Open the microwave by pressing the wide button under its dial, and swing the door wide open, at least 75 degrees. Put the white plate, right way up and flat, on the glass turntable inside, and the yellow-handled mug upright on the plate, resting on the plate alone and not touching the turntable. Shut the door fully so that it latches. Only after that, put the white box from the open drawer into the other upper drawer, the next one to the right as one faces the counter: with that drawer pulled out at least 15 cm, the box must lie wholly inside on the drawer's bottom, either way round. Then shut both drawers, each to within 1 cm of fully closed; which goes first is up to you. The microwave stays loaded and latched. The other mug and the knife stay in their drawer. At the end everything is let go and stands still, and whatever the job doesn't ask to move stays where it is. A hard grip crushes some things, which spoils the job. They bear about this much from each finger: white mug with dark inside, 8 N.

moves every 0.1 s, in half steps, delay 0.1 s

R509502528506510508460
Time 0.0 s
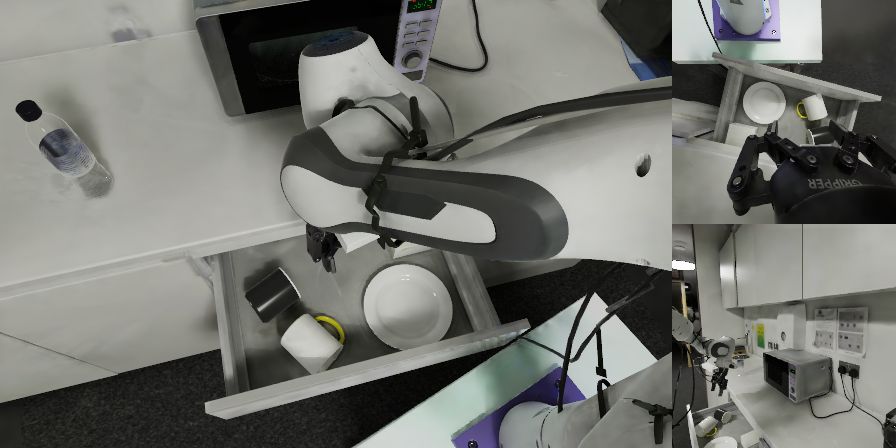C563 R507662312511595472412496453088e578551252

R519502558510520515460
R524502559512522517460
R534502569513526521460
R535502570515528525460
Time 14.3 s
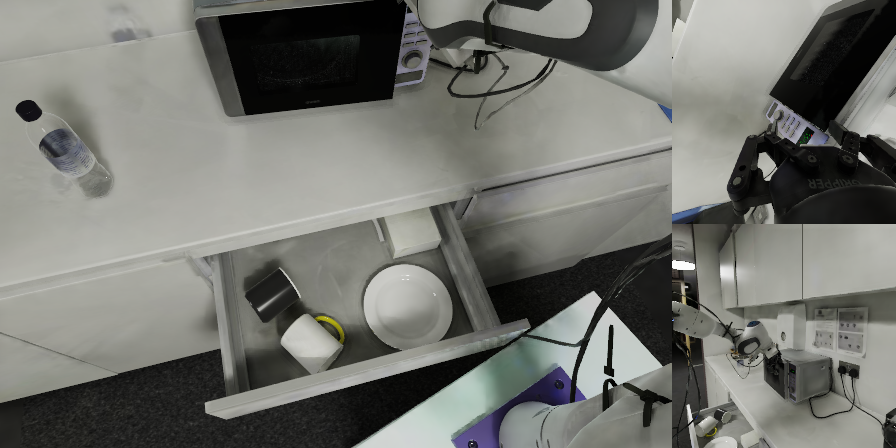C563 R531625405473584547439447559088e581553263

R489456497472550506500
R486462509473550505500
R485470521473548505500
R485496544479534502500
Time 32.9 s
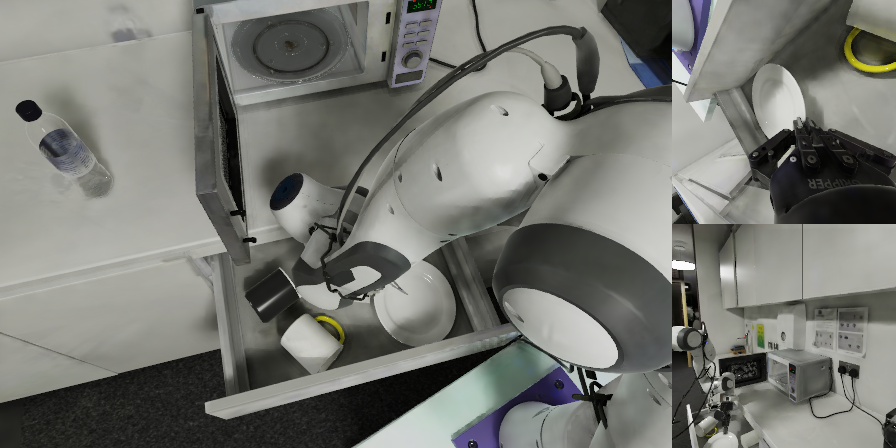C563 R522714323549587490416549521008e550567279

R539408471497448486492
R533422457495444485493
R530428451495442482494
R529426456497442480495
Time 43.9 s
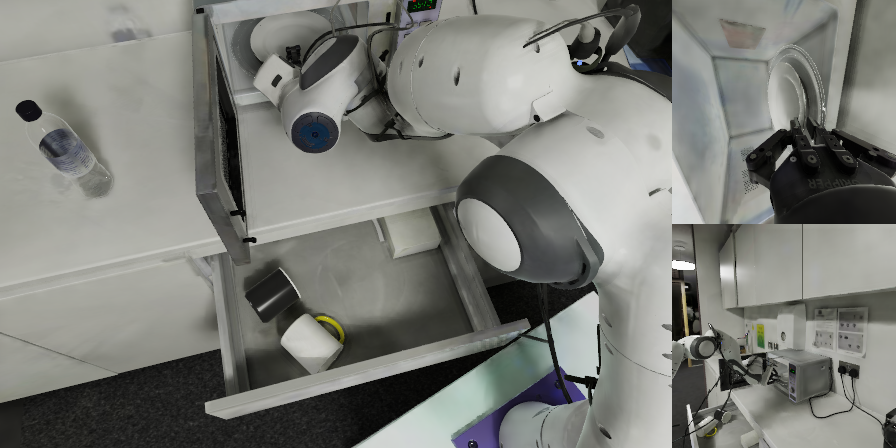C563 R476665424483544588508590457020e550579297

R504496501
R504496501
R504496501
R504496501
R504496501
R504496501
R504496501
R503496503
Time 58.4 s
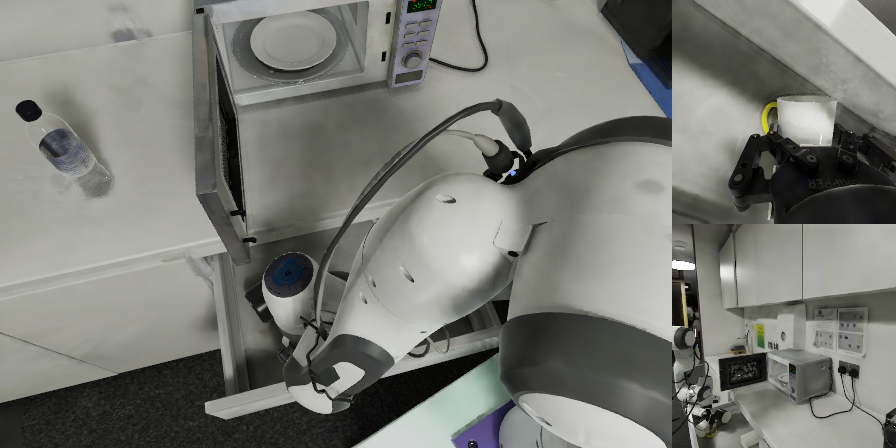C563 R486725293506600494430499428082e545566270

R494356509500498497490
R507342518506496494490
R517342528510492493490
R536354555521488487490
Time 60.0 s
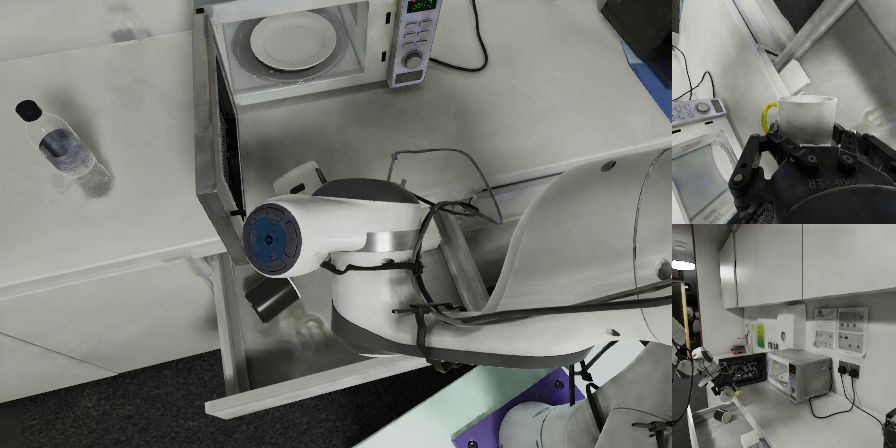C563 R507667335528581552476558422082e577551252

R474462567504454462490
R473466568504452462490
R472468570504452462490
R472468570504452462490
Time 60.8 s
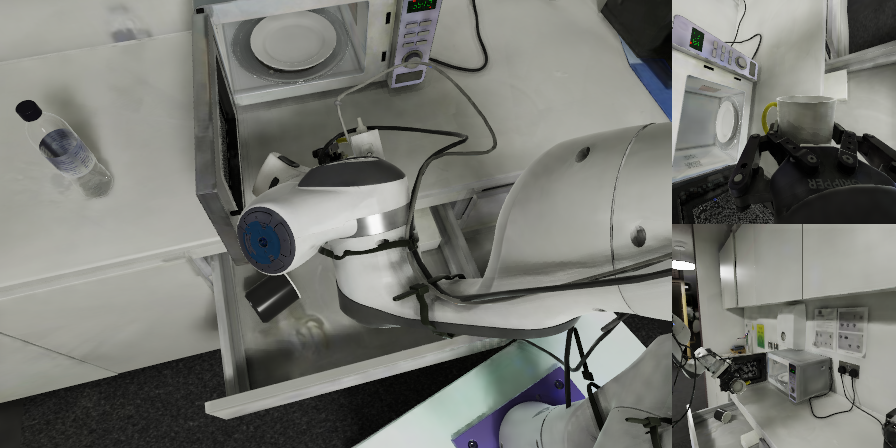C563 R504658351526568569532561428082e574552254

R463472570501450465490
R463472570502450466490
R463472570502452466490
R463472570502452466490
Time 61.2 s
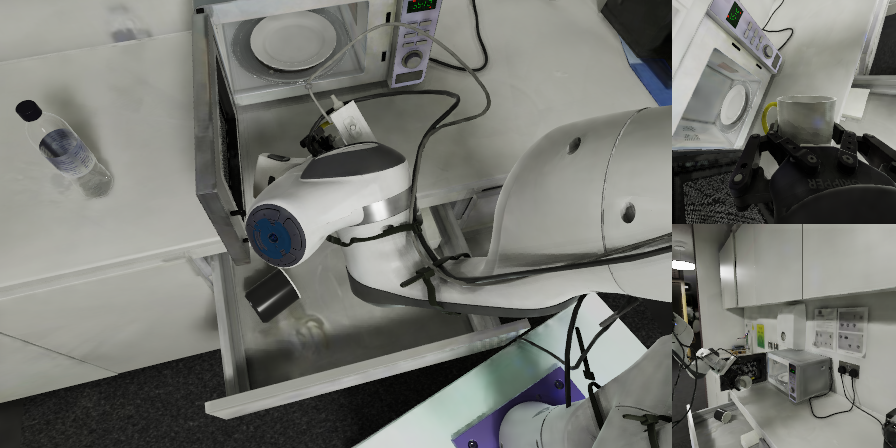C563 R502655359520562576558554439082e574552256

R462472569502452466490
R460472570502450466490
R462472571502450466490
R462472571502450466490
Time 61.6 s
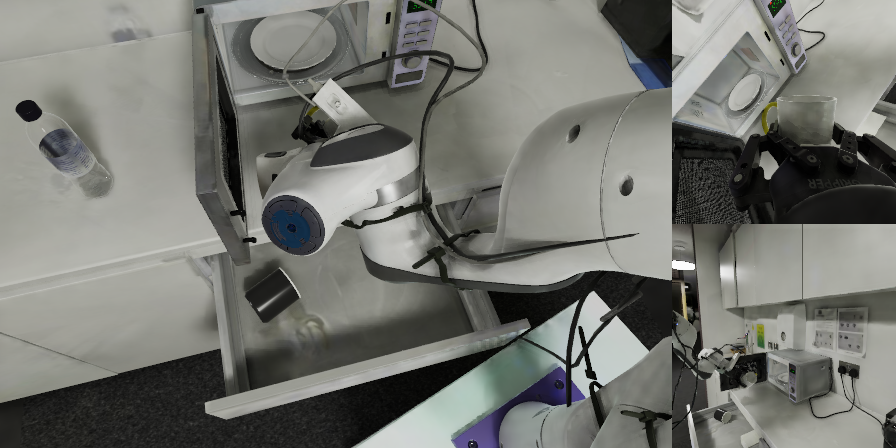C563 R500652367512558580579544456082e574552258

R464470571504452465490
R462470571504452465490
R462470571504450465490
R462472569504452467490
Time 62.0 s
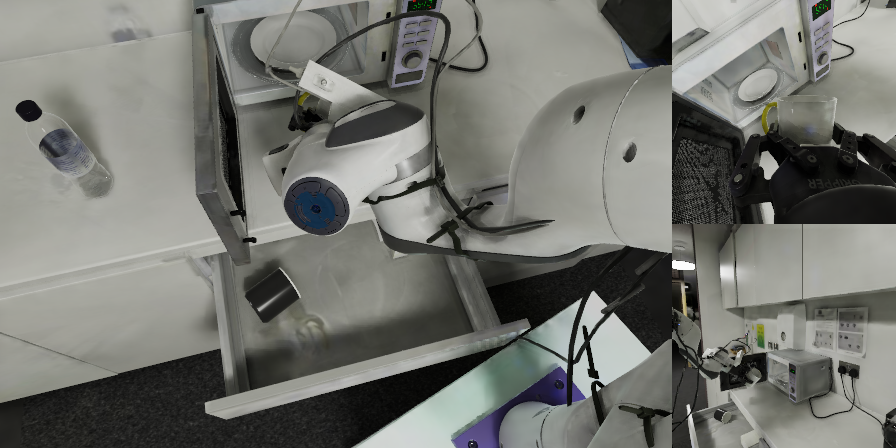C563 R497648375503556583593530477082e574553260

R466474564504458470490
R467478557504464476490
R468482544503474483490
R468484539503478486490
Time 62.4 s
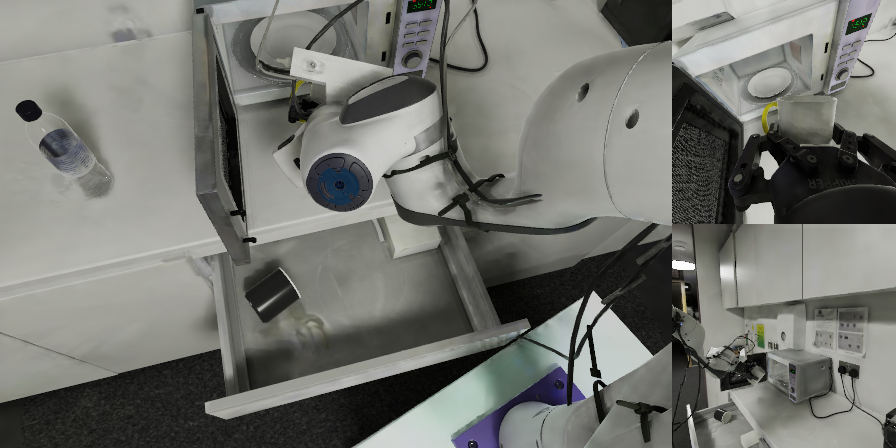C563 R496646381495555583598518494082e573553262

R471486536501480487490
R471484536501480487490
R474484539503480489490
R474484541504480487490
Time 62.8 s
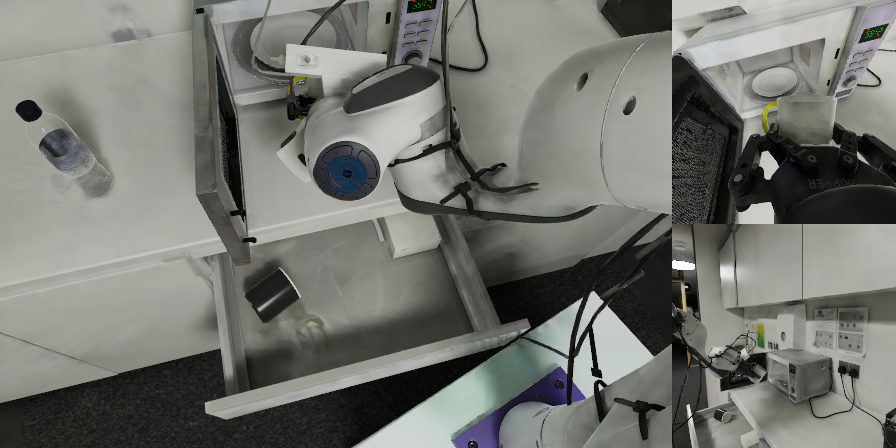C563 R495645383492555583599513502082e573553263

R474484539503480489490
R474488533503486491490
R476488527503490494490
R478490523501492496490
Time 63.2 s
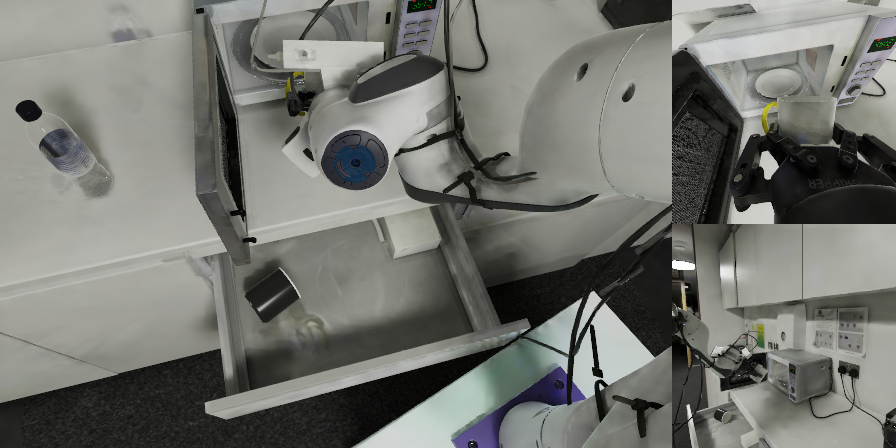C563 R494644385489555583599508507082e573554264

R478492520501494499490
R478490520
R479490522
R482492519
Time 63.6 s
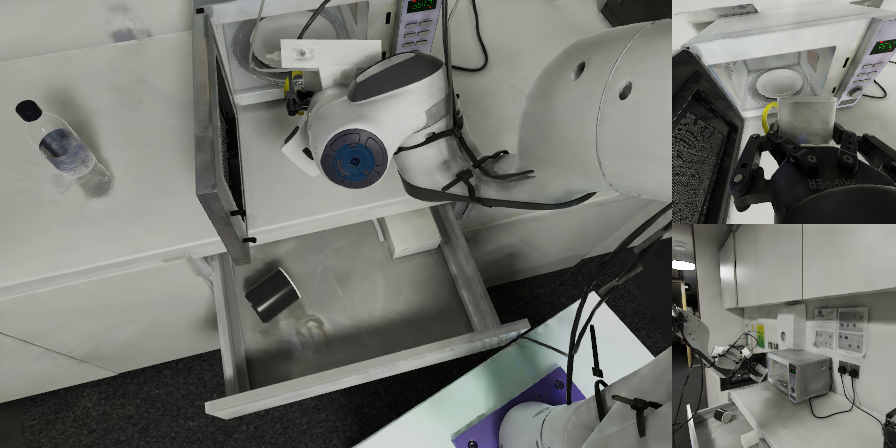C563 R493643386488554583599508509082e572554265

R487496513
R493500507
hold
hold
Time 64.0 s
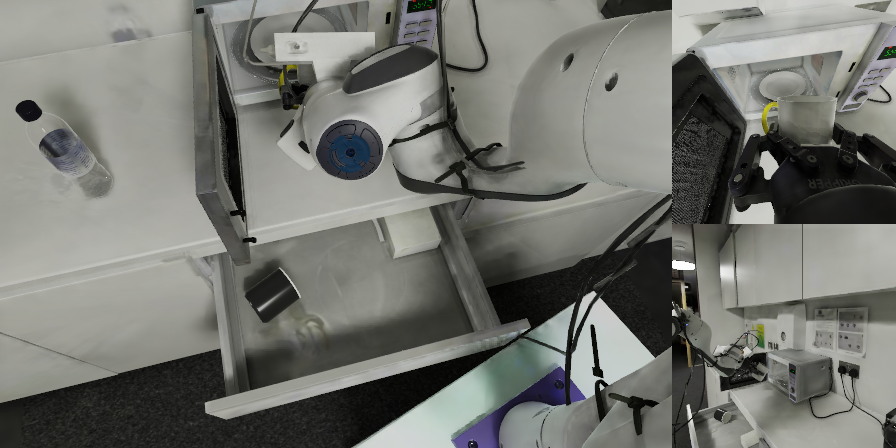C563 R491643388487554583599508510082e571555266

hold
R503498497
R503498497
R503498497
R503498497
R503498497
R503498497
R503498497
R503498497
R503498497
R503500497
R503500497
R503500497
R503500497
R493504524516500498490
R484508554531498499490
R483508555531500499490
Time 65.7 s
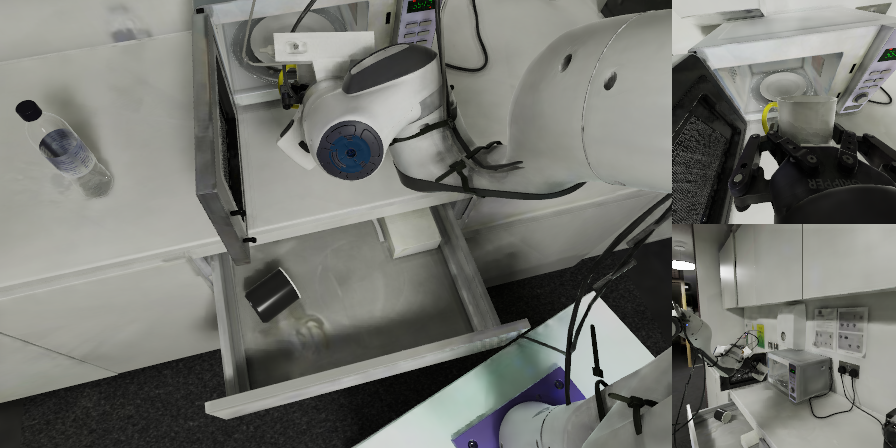C563 R492642390487550585599506512082e570555268

R469512576538500501490
R455510590545500502490
R452506576538500504490
R443510582541498504490
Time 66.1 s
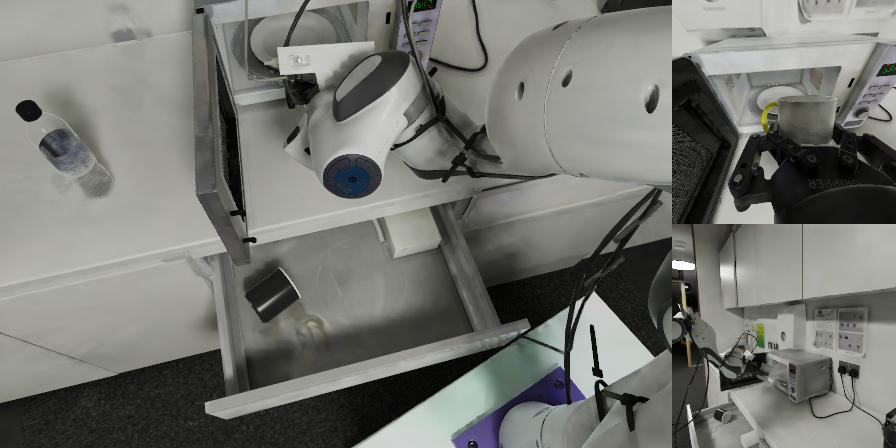C563 R492644399488535593599503512082e565558272

R441508587544496503490
R445504577540496505490
R445508583537496505490
R444508590534496505490
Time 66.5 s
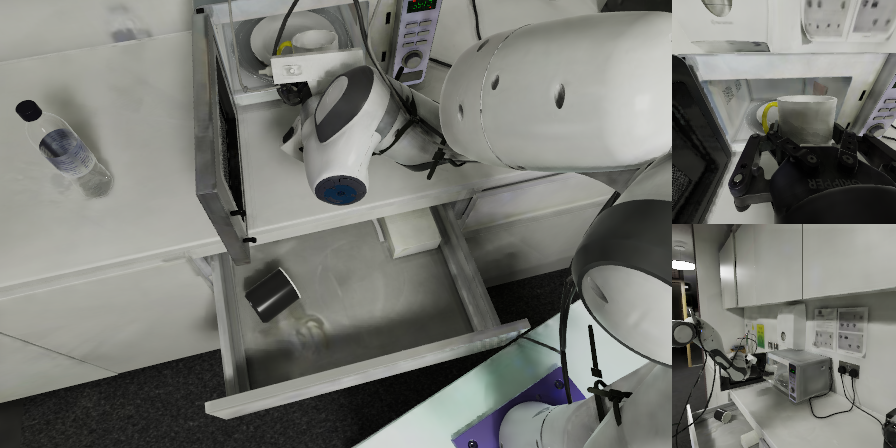C563 R488645409487519597599500513082e559563279

R444504593534496505490
R444508601531496505490
R447510607527496507490
R452510596521496507490
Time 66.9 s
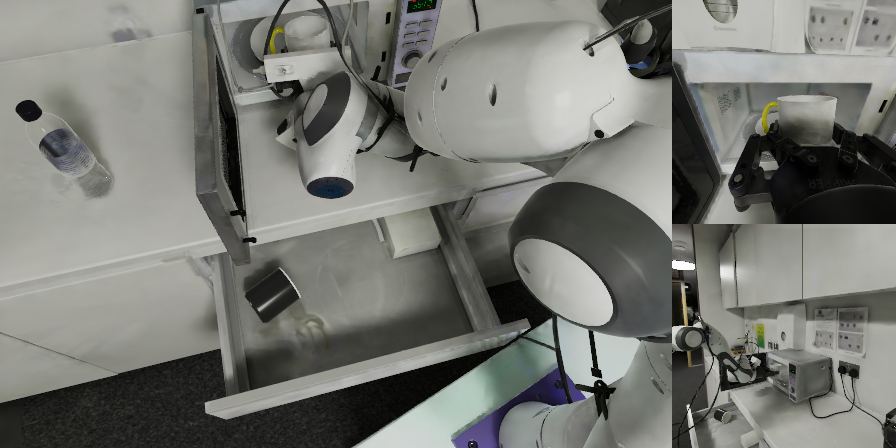C563 R484645420487506599599498513082e552570287

R452510598520496505490
R452510601517496505490
R455510584516496507490
R453512588514496505490
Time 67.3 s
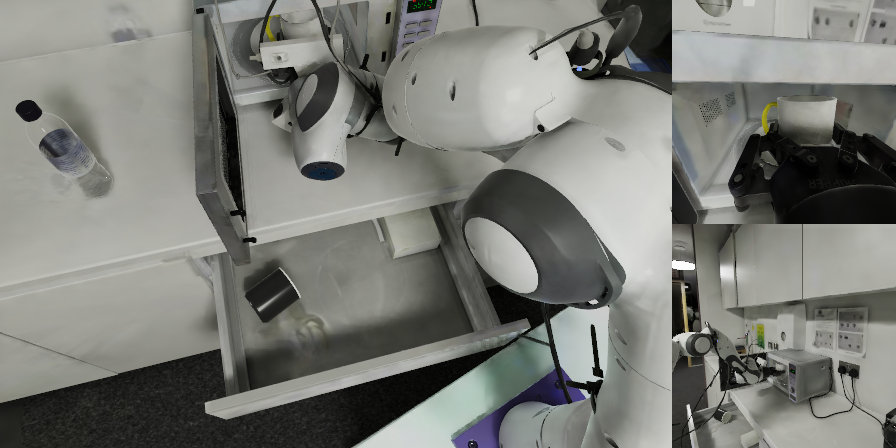C563 R481646434488500599599498512082e548579295

R453516588514494505490
R455516581513494504490
R457526573510494504490
R457536562510494504490
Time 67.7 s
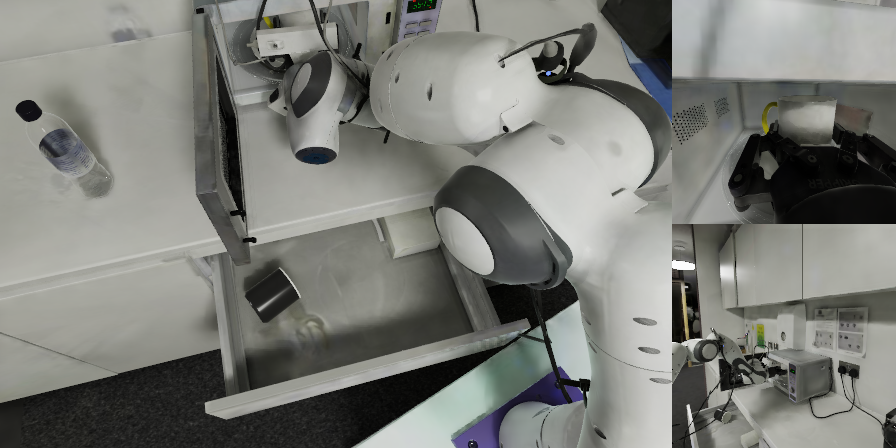C563 R479646443488495599599499512082e545586300

R460538550509492503490
R462540536506492503490
R468540525506492503490
R472536515504494504490
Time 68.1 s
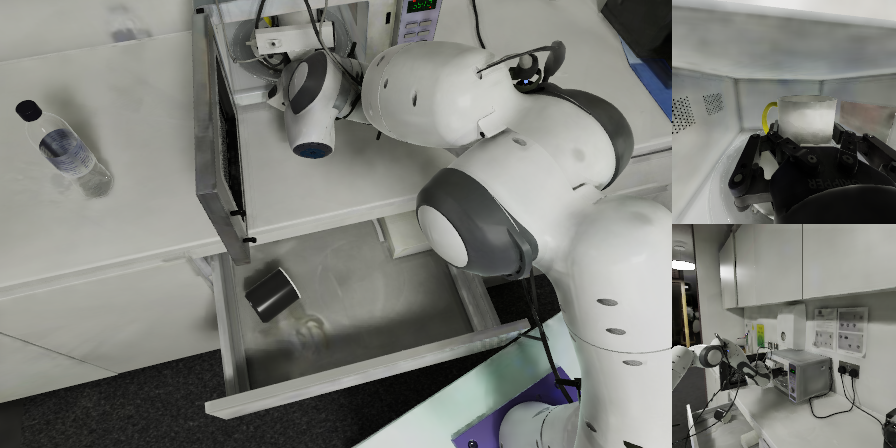C563 R478650448488493599599498512082e543592304

R473528510504494504490
R475526506504494504490
R476526505504494504490
R479530505504494504490
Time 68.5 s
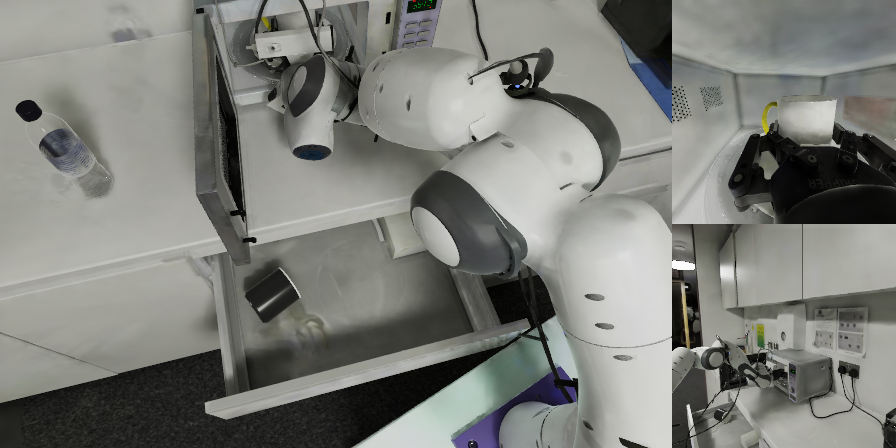C563 R477652449488494599599498512082e543595305

R479530505504494504490
R479524505504494504490
R479518505504494504490
R477512503504494504490
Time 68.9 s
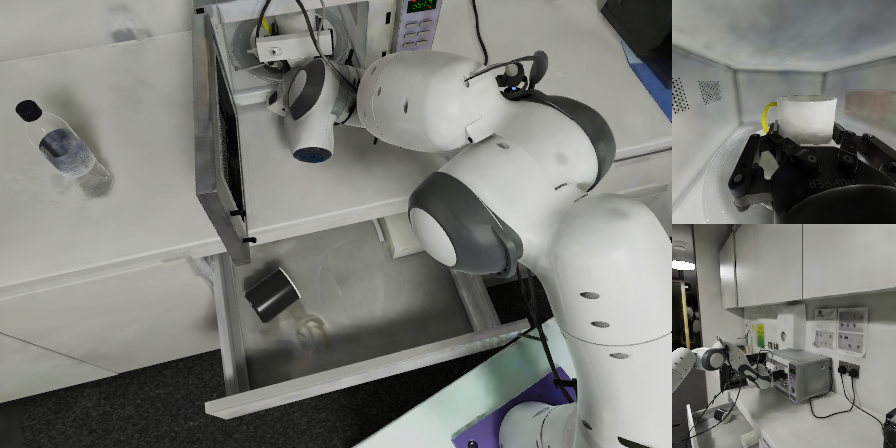C563 R477655449487494599599498513082e542596306

R477510503504494504490
R479512502504494504490
R482512502504496504490
R486510500
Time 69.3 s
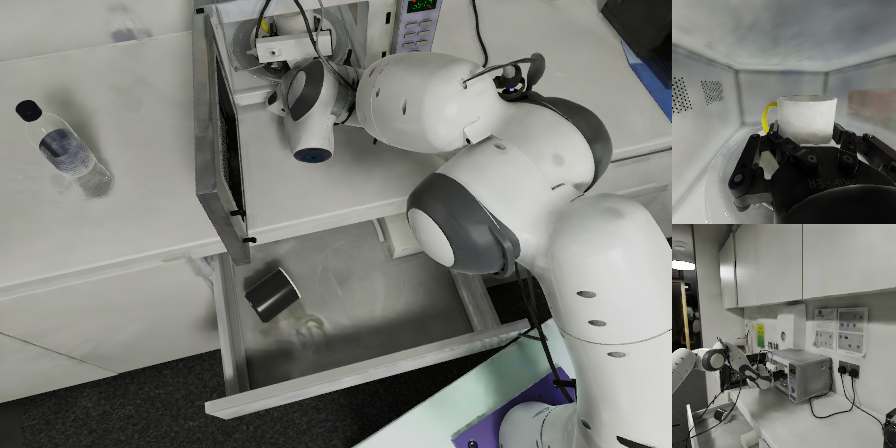C563 R476655450486493599599499514082e542597306

R490510499
R494510497
R499510496
R501510496
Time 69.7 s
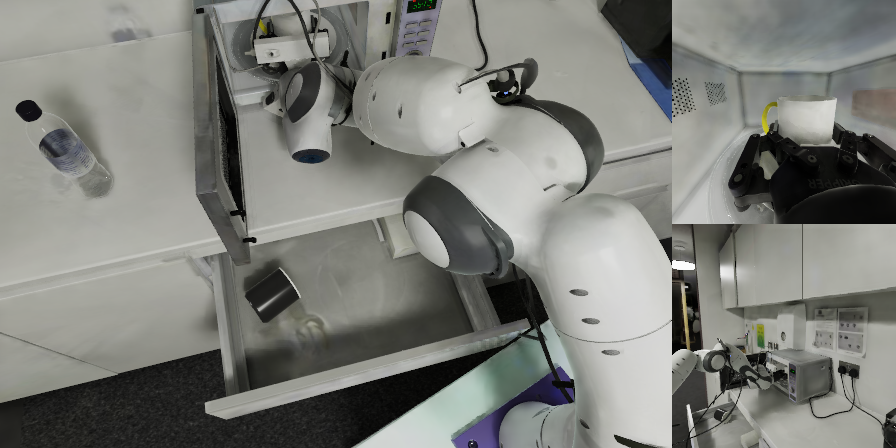C563 R474655450485491598599500515082e541598307

R501510496
R501510496
R501510496
R501510496
R501506496499500499514
R501500496499500499506
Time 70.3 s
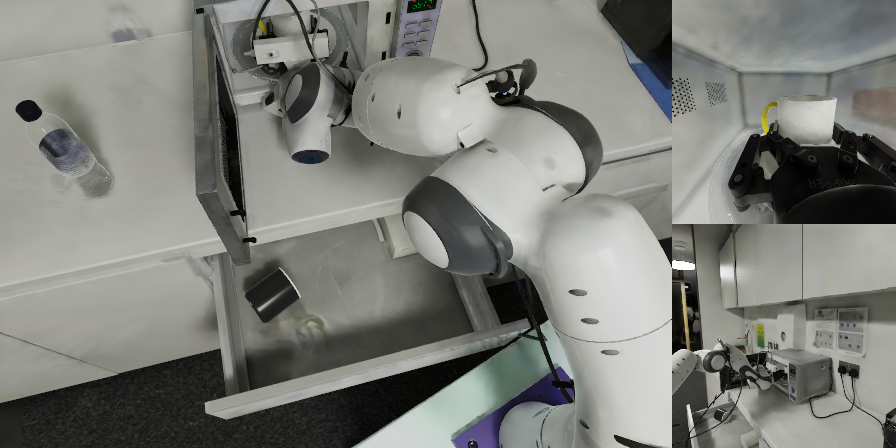C563 R474655450485491598599500515082e541599307

R501500496499500499506
R503500497
R508494477
R512494456
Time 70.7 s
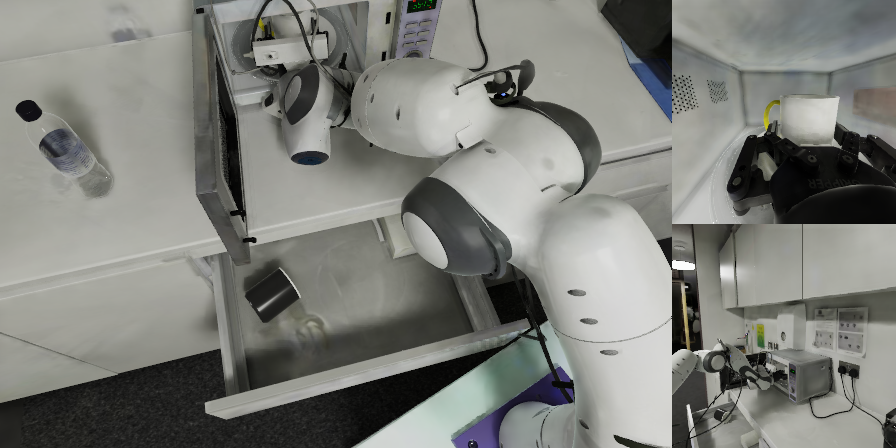C563 R474655450485491598599500515088e541598306

R516492435
R520492419
R525490402493500499500
R532484392489500497500
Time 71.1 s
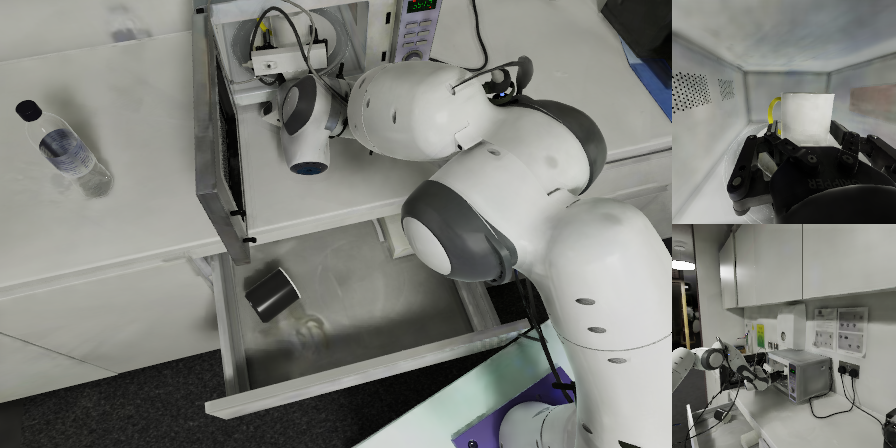C563 R473658442485491598599500515088e540594303

R534474413490502499500
R539468410480502498500
R545470404472504495500
R545476404466504495500
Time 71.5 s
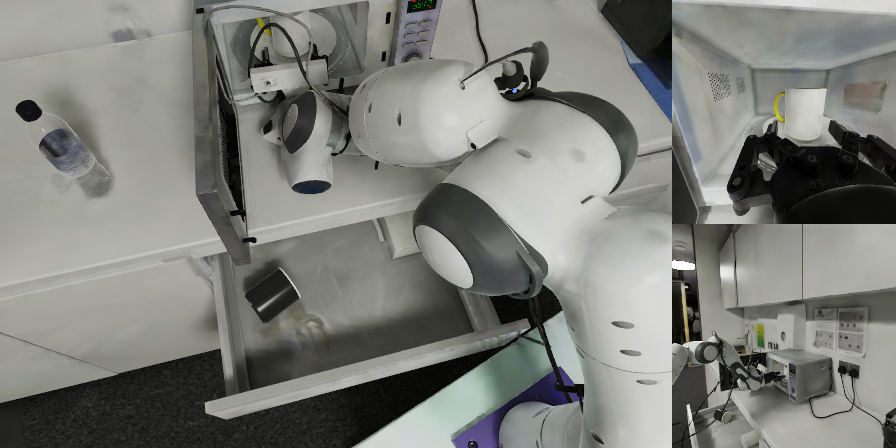C563 R474658431483498599599500517088e542584296

R543470395460506498500
R543466389456508499500
R541464397460508501500
R541450409466512512500
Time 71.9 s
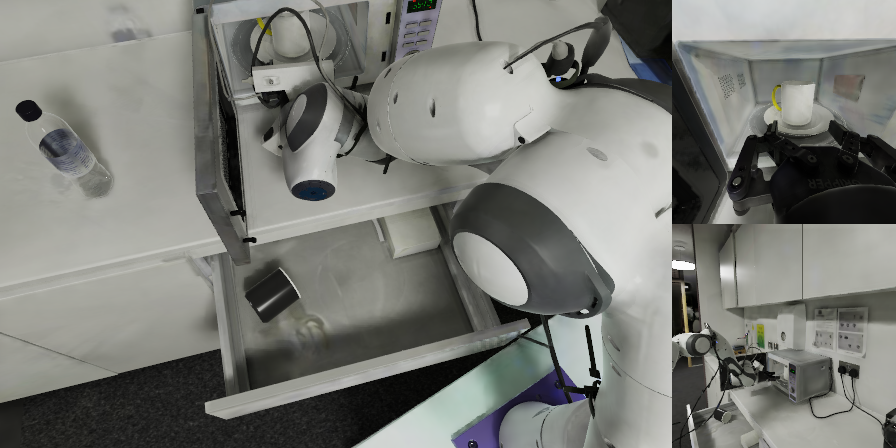C563 R477656418486516598599504513088e548574289

R545438421471518522500
R546430438475524532500
R544424451479526536500
R542422460481528540500
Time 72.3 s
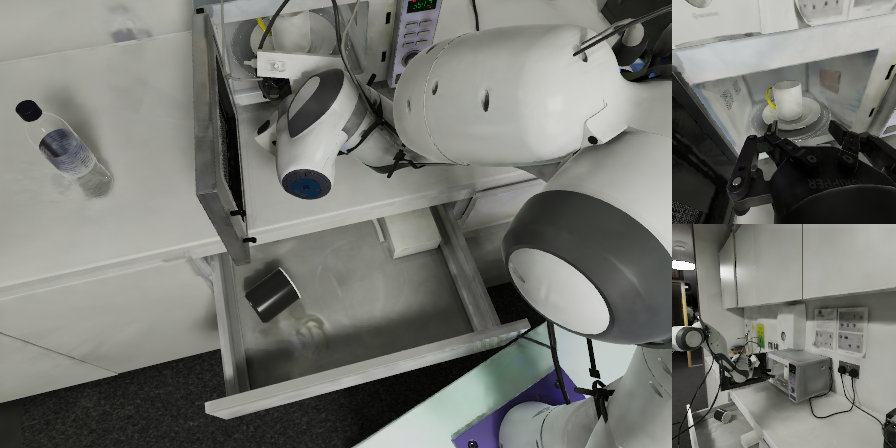C563 R482649411494525597598520501088e553567283

R540422464482528541500
R540422467484528546500
R540422467485530547500
R540422467485530547500
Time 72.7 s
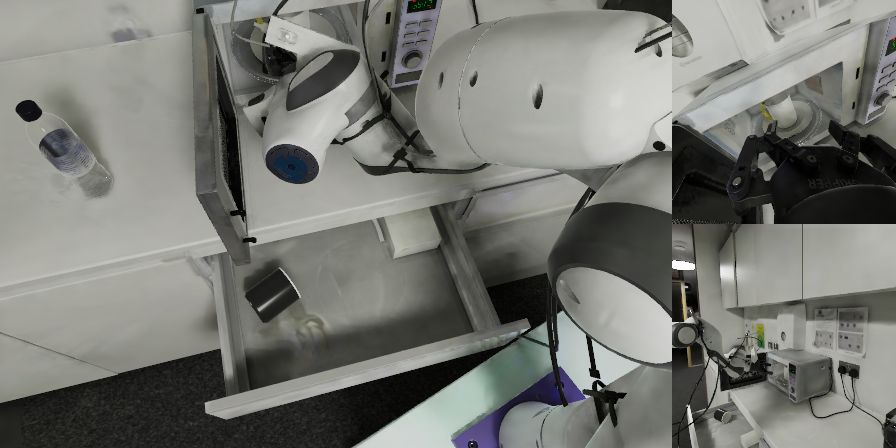C563 R486639408502531595591540485088e558562278

R539422465485530547500
R528422454487530545500
R516422443487530545500
R499426426487530543500
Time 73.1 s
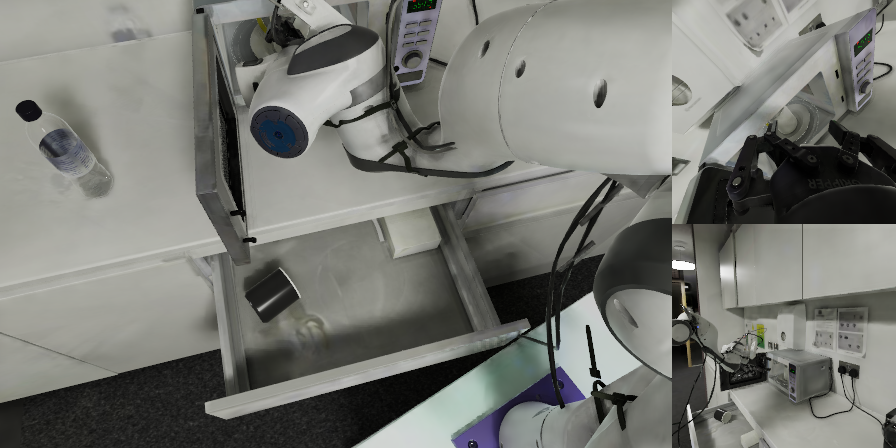C563 R489630405509539592576558469088e562559273

R486432414488528541500
R484442418491524533500
R477448414491520530500
R476452413489520528500
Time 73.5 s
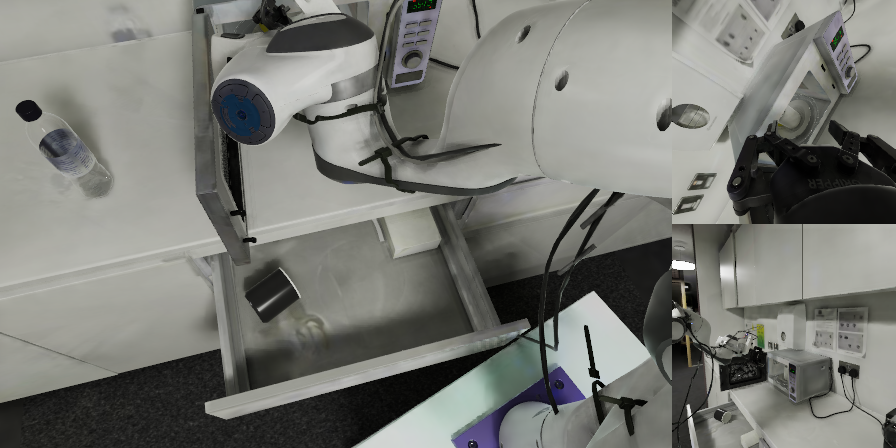C563 R484623395512545589559568457088e564556268

R473452410489520528500
R480456428492514523500
R476452430492514523500
R472452428492516523500
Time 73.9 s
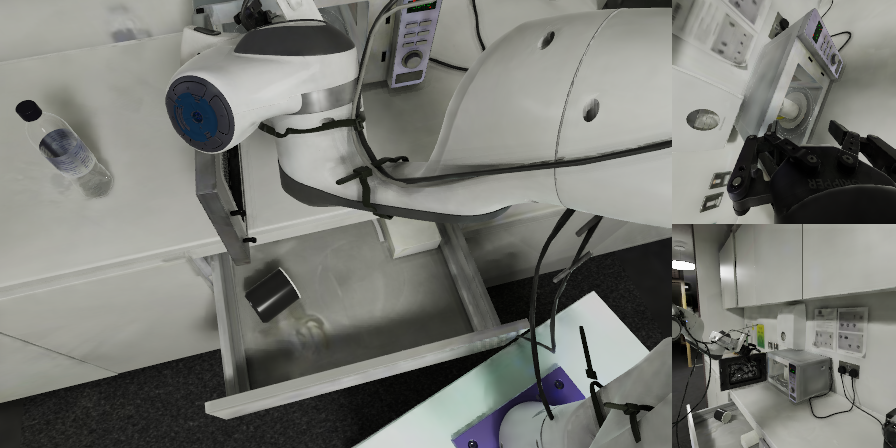C563 R479619384514550586547573450088e565555264

R465448421491518527500
R469452434493514521500
R468450433492514523500
R469450431491516524500
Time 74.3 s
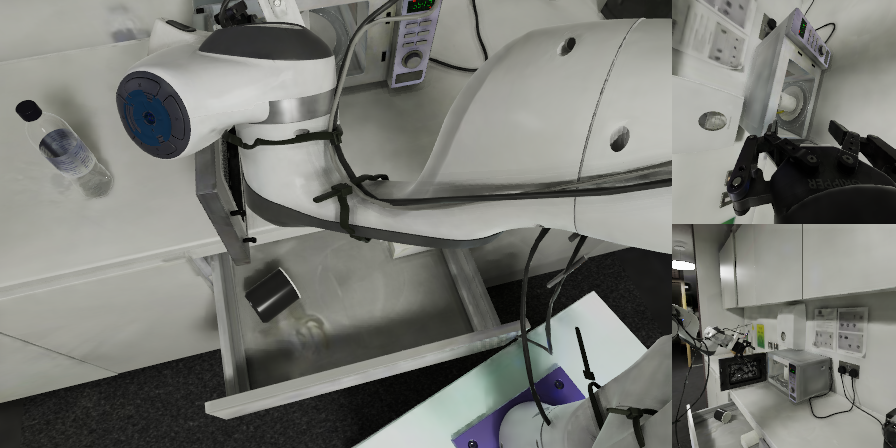C563 R474615374514554583534576444088e565555261

R463448423488518527500
R471452435490514521500
R468452433492514523500
R465452430491516524500
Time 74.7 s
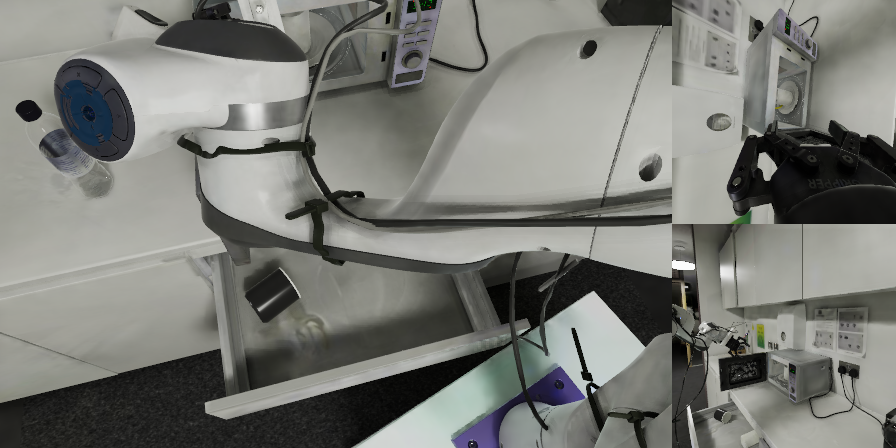C563 R468610365514559580520577439088e565554259

R462450421491518527500
R468454435490514521500
R465454433489514523500
R462456430488514524500
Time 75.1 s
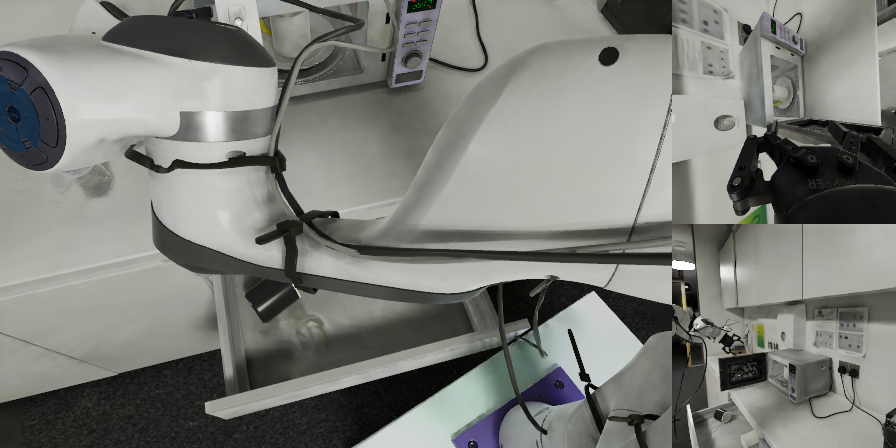C563 R463606355514563577506577436088e564554258

R455454423488518527500
R462462438490512521500
R455476437486516523500
R448490436483520526500
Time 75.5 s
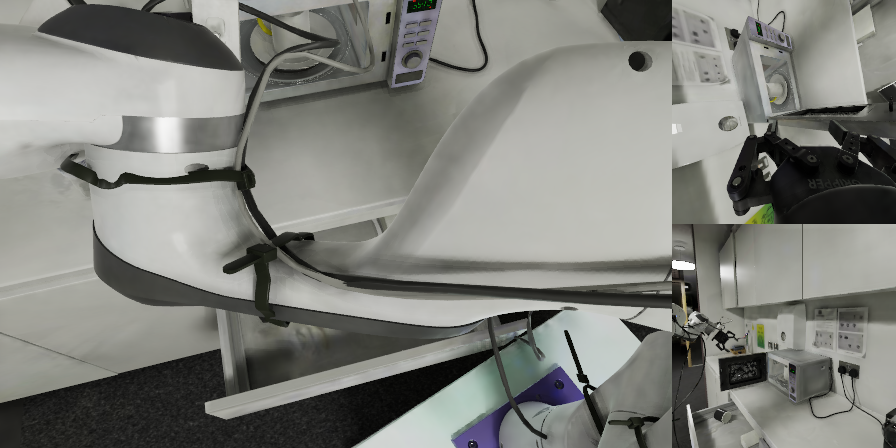C563 R458601345512567573492574434088e563555257

R447494440482520524500
R438508440481522523500
R432520440479524524500
R438522449479522522500
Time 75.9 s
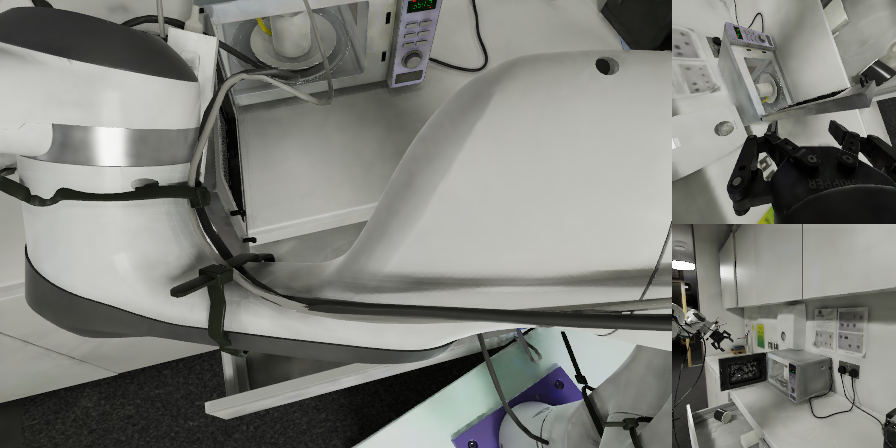C563 R451604337512573567475568431088e558557258

R443536453479520522500
R448548458481518520500
R455554460482516519500
R466534469486510514500
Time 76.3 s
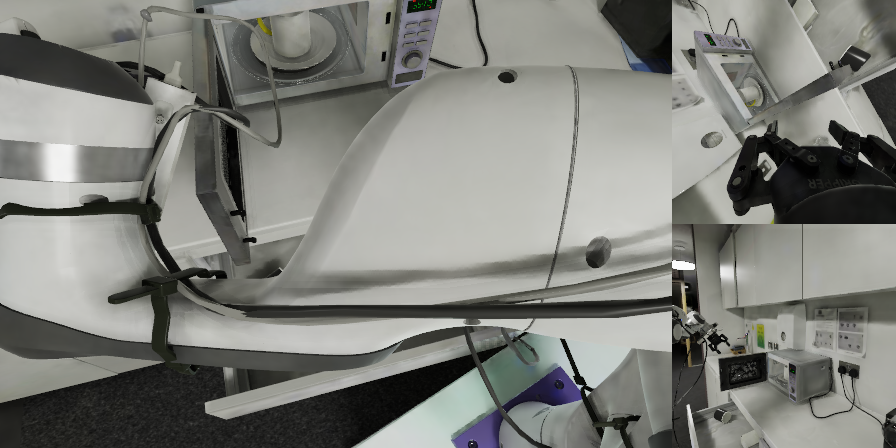C563 R444613331512579560461559429088e553559260

R476530479490504510500
R483526489492500509500
R489528492493496507500
R490528493494496506500
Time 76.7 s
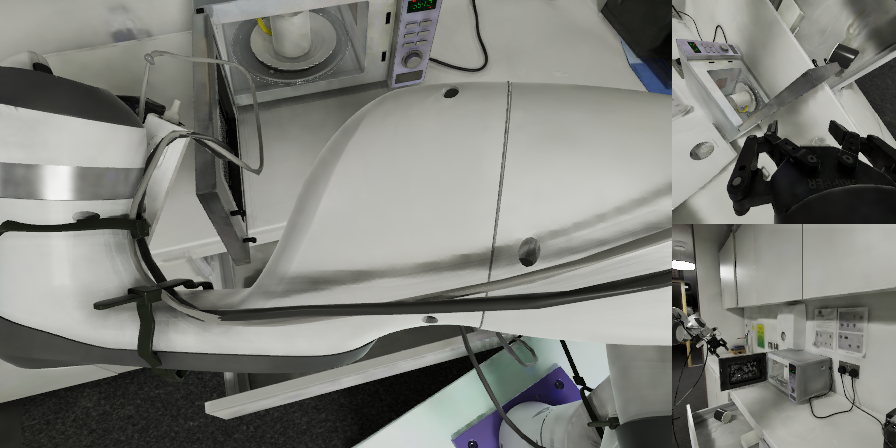C563 R442619329513581558458557430088e550561261

R494524494496496507500
R496518496496496507500
R497512497496494507500
R499508499497494506500
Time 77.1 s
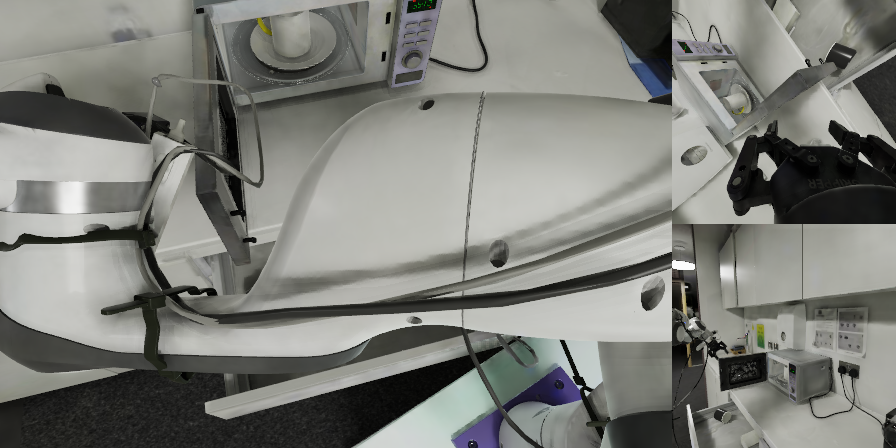C563 R441624328513581557457556429088e549561262

R500508500497494506500
R500506500497494506500
R499502501497496506500
R499496501497496506500
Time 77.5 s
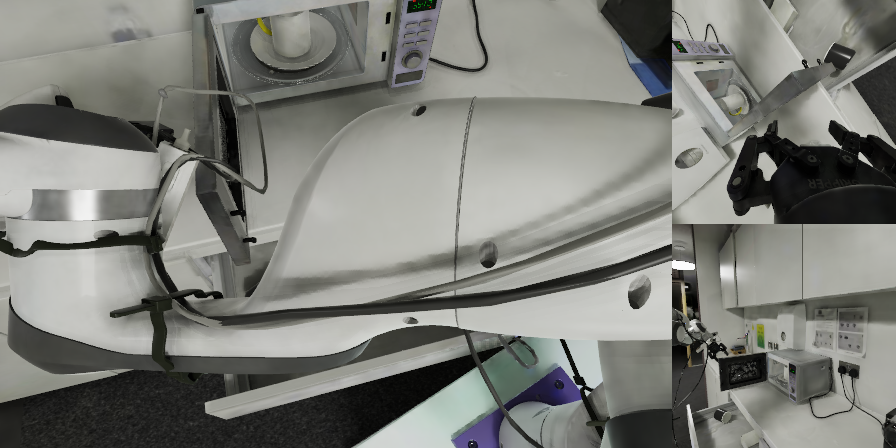C563 R442627328513581557457556429088e550561262

R499490501497494506500
R496488501497494506500
R496488501497494506500
R496488501497494506500
